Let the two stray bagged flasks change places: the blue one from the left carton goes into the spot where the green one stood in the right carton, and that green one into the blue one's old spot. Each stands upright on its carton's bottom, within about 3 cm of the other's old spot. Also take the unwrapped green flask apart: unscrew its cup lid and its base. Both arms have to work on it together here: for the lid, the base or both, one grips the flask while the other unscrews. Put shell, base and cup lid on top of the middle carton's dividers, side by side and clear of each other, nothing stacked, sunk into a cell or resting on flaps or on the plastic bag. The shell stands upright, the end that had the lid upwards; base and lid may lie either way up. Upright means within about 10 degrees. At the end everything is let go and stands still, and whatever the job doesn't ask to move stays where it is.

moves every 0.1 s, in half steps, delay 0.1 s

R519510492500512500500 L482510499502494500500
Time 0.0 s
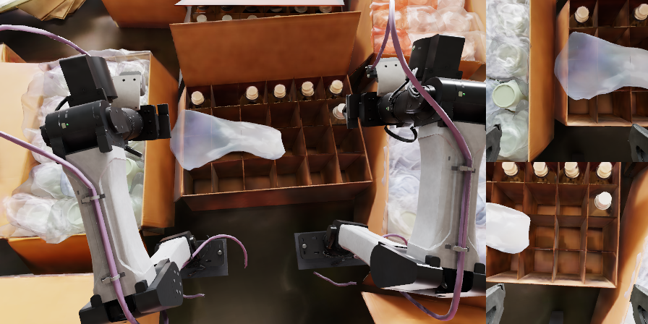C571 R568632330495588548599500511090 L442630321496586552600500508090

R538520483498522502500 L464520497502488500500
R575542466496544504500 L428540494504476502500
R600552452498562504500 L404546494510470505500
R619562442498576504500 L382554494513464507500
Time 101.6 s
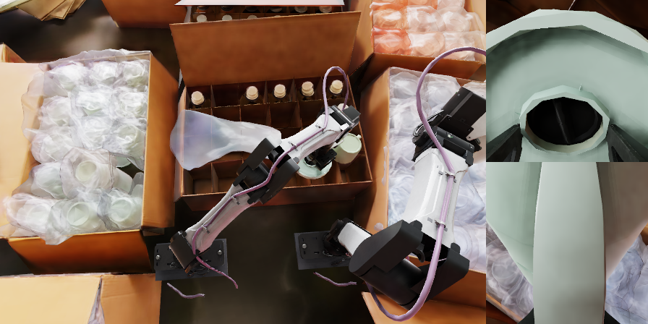C571 R633646320580554525531497405014 L554709328498600498563499423059

L470586477489498515490
L466586475487498517490
L462582473487498517490
L460574471486498519490
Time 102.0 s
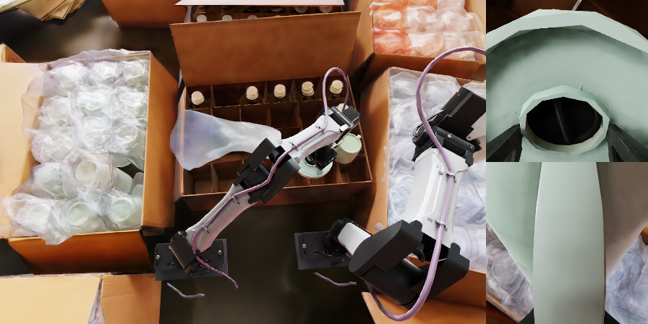C571 R633646320580554525531497405014 L555712329499600498563499423059

L462568473487498517490
L464564473487498517522
L464564473487498517522
L464564473487498517520
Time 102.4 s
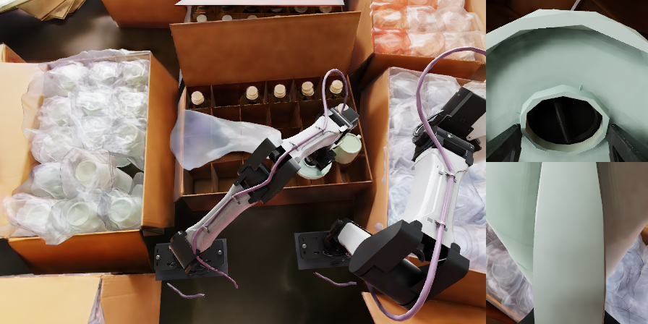C571 R633646320580554525531497405014 L555712329499600498563499423079

L464564473487498517500
L464564473487498517500
L464558475489498515500
L472544480491498511500
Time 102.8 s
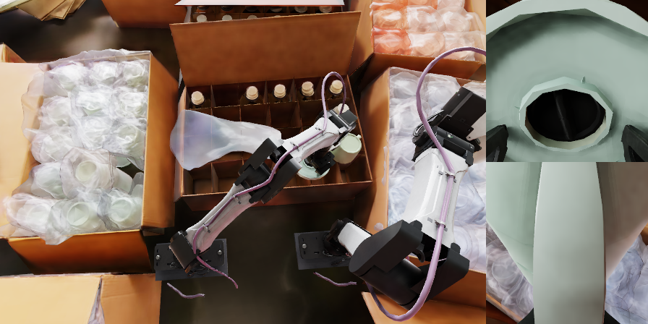C571 R633646320580554525531497405014 L554714328497600497563500423080

L472544480491500511500
L474544480491500513500
L472518478491500513500
L470496477491498513500
L466448477491498513500
L460402477491496511500
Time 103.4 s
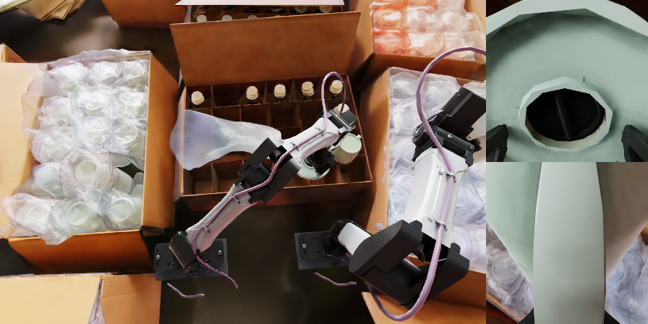C571 R633646320580554525531497405014 L553714327496600496564500423080

L433370484497488508500
L418344501508480499500
L380344516519468492500
L353362532527458488500
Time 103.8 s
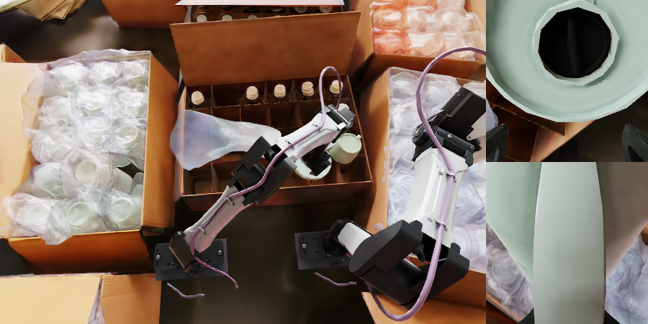C571 R633646320580554525531497405014 L541699323491599493568501427080

L338394541531452487500
L344414547535450485500
R483504513500492500490 L351422550537452485500
R468510527500486500490 L354420548539452485500
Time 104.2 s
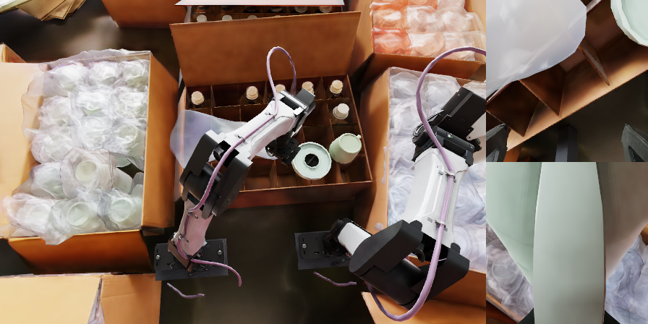C571 R633646320580554525531497405014 L513686327495600502585505448080

R433520553500474500490 L354416548539452485500
R408528573500464500490 L348416546539452485500
R385540585500456500490 L346418542539454487500
R377546584500454500490 L342420537537456489500
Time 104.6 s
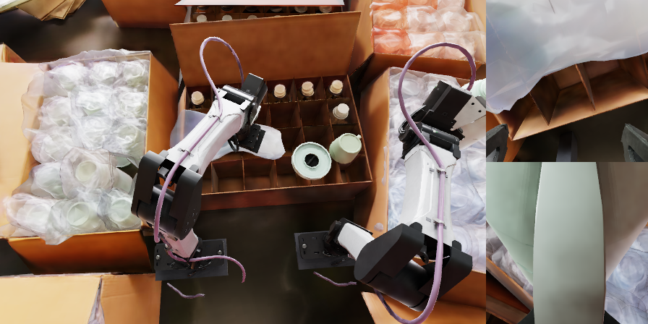C571 R617649334572555542552496415014 L484675333498598519597506478080

R375550576502454500490 L343422535535458491500
R376554568502456500490 L345422533535460491500
R387560553502460500490 L355428528533464493500
R394562543502464500490 L369432525531468490500
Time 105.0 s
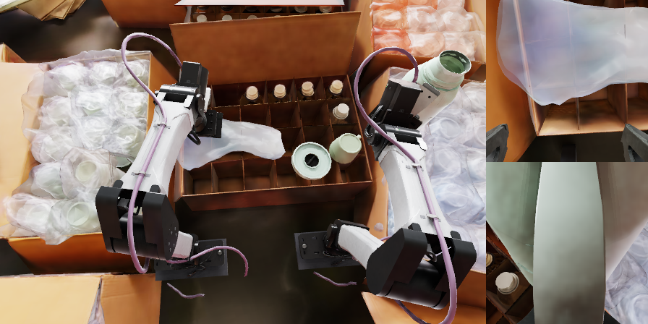C571 R597656345560555558572496430014 L456666337494595530600505506080

R399562532502466500490 L404440522527478492500
R398562526504466500490 L432442523527486494500
R394564519504466500490 L470446524524496496500
R392568515504464500490 L490450521522502498500
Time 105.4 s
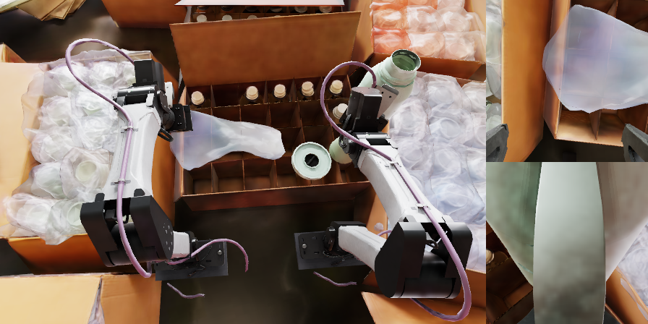C571 R582664349549555567582496443014 L445664338492594532598502517080

R395568513504466500490 L500454520520504498500
R395568511504466500490 L499454518520504500500
R411568511506472500490 L499456518520504500500
R427568508506476502490 L497456516518504499500
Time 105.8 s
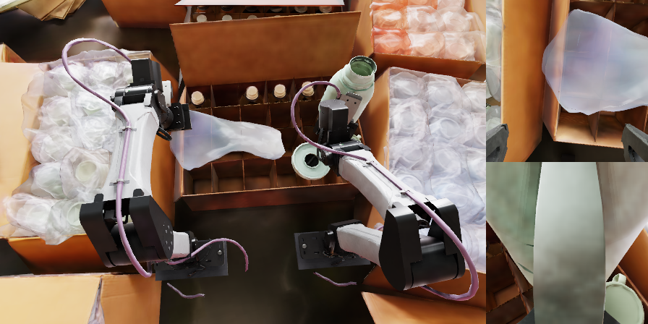C571 R565675351535556575592495460014 L445664338493594533599501517080

R455574504506486502490 L497456516518502499500
R474576502506490502490 L497456516518502501500
R484570499508494503490 L497456516518502501500
R490562497508496503490 L497458514518502501500
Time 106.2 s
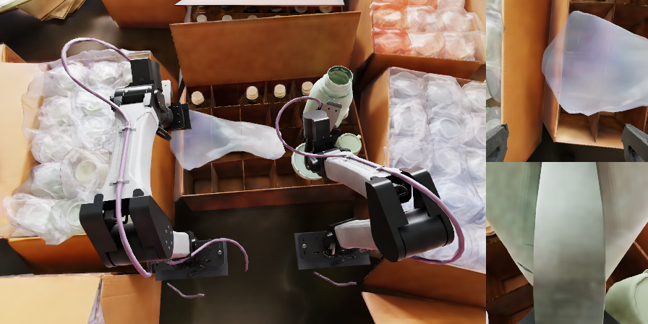C571 R560688351532557576593495465014 L445664338494594533599501517080

R490532499510496503490 L499458514518502501500
R492510499510496503490 L499458514518502499500
R494498498508496503490 L499458514518502499500
R497500494506496502490 L499458514518502501500
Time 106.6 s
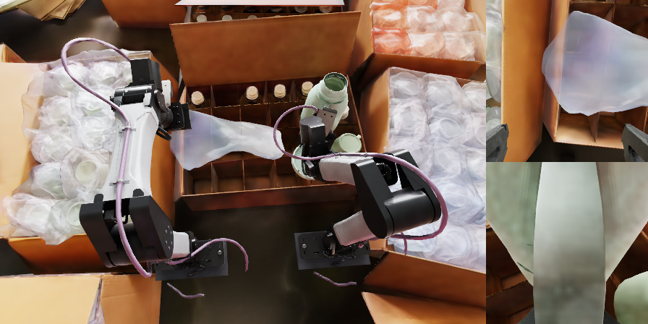C571 R559691353531554578594497465014 L445664338494594533599501517080

R497508488 L499458514518502501500
R497510486 L497458514518502501500
R499512484 L499458514518502499500
R499514484 L499458514518502499500
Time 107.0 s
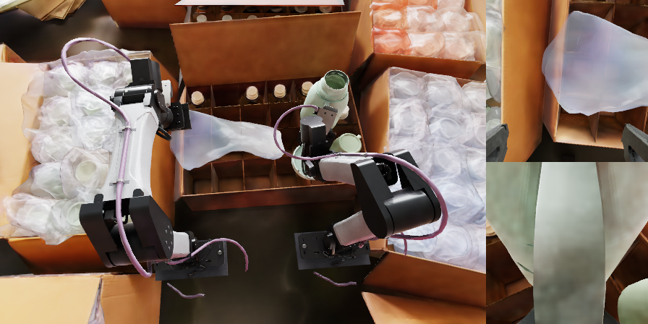C571 R559691353531553579594498465014 L445664338494594533599501517080

R499514484 L499458514518502501500
R499514484 L497458514518502501500
R499514484 L497458514518502501500
R499514484 L499458514518502499500
R499514484 L499458514518502499500
R499514484 L497458514518502501500
R499514484 L497458514518502501500
R499512486 L499458514518502501500
R497504492 L499458514518502501500
